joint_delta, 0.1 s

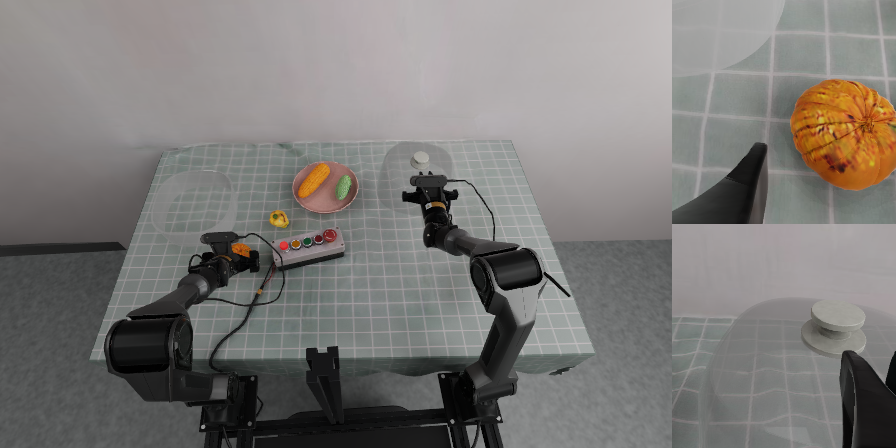R joints 10 107 -55 18 -43 -13, 510 -225 143, 99 -2 -15, -1 -100 1, 17. L joints -1 84 -32 -8 2 9, 328 288 49, 61 2 -79, 2 -100 -1, 89. Camera -107 10 884, 54 1 -84, -2 -100 -2

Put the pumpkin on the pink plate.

R500500500500500500501 L496539489491470503501
